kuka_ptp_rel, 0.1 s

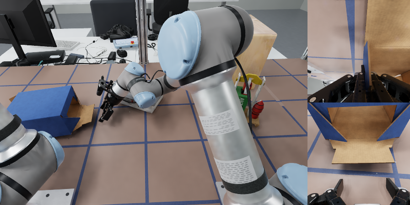R joints 119 -48 98 -158 -57 -59, 479 216 20, -5 62 -79, 100 7 0, 88. L joints -25 -113 -111 -93 70 -21, 344 578 64, 1 -75 -66, 100 4 -3, 4. Camera -168 -14 644, 76 -4 -65, -5 -100 -1

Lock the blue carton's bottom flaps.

R: PTP_REL {A1 0.81, A2 0.65, A3 -1.32, A4 0.19, A5 -0.26, A6 0.91}
R: GRIP(88.6)
L: PTP_REL {A1 0.01, A2 -0.06, A3 -0.01, A4 -0.14, A5 -0.05, A6 0.10}
L: GRIP(0.0)
